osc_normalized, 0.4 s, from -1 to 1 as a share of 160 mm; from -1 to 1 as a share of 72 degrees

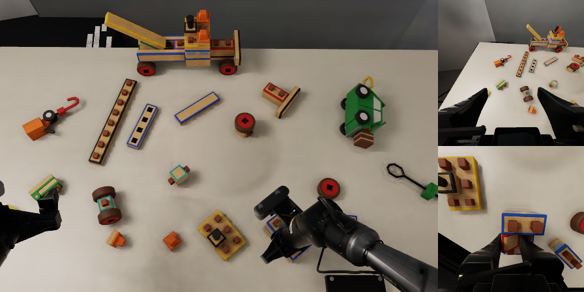R 179 -148 49, 8 7 -99, 61 -79 -1, 31. L 197 327 264, 76 9 -65, 11 -99 0, 100. Camera 9 5 865, 43 -1 -90, 0 -100 1

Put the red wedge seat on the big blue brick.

[0.070, 0.056, 0.072, 0.027, -0.033, 0.001, 0.63, 0.000, 0.000, 0.000, 0.000, 0.000, 0.000, -1.00]
